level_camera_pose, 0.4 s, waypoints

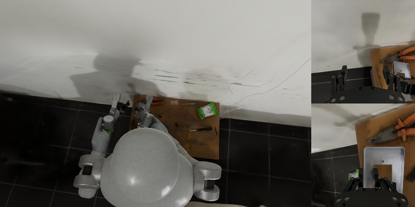R -124 1359 408, -29 80 53, 86 46 -22, 20. L -227 1249 432, 18 61 77, 97 0 -23, 69. Camera 1435, 0 95 32, 100 0 0
R469840352471580553586546478020 L443812358518561577597500477069

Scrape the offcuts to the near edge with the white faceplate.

R468842354473581553585546473000
